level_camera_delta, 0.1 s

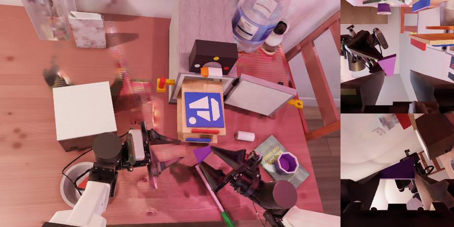R 192 654 172, -85 -11 52, -34 87 -37, 56. L 119 668 190, 98 5 19, -19 -1 98, 41. Camera 847, 14 91 39, 99 -15 0

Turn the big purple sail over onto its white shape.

R501498501501500497490 L494529517507499521499
